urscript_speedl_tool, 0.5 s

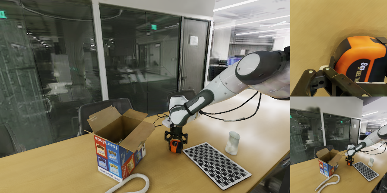R 183 589 776, 1 100 -1, 95 -1 -32, 78. Camera 608, -1 30 95, 100 3 0

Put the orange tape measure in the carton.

speedl(in_tool([-0.001, 0.001, -0.230, 0.04, -0.01, 0.42]), a=5)
rq_move(146)
